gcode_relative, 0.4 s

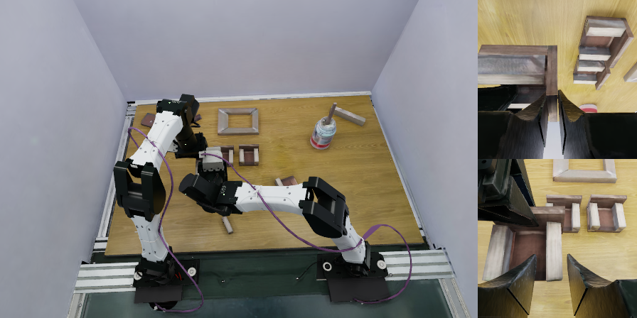R 299 132 160, 95 2 -32, 2 -100 0, 34. L 349 164 164, -2 -11 -99, 100 2 -2, 9. Camera -171 49 970, 53 0 -85, -4 -100 -2

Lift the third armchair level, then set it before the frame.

T1 G91 G1 X-38.8 Y-4.9 Z15.0 A-0.1 B0.1 C0.0 S34.0
T2 G91 G1 X-0.4 Y2.0 Z-0.3 A0.6 B-0.1 C-0.2 S3.9
